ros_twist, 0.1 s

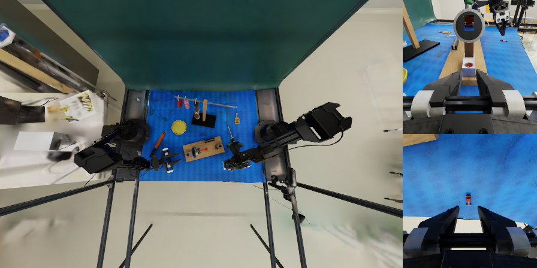R -219 -201 46, -27 -4 -96, 11 -99 1, 32. L -160 143 60, 27 -96 -10, -96 -28 0, 20. Camera -158 7 802, 20 0 -98, 1 -100 0

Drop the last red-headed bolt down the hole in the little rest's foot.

right_twist: {linear: {x: -0.012, y: -0.001, z: -0.046}, angular: {x: 0.00, y: 0.03, z: 0.05}}
right_gripper: {position: 0.027}
left_twist: {linear: {x: 0.000, y: 0.000, z: 0.000}, angular: {x: 0.00, y: 0.00, z: 0.00}}
left_gripper: {position: 0.019}
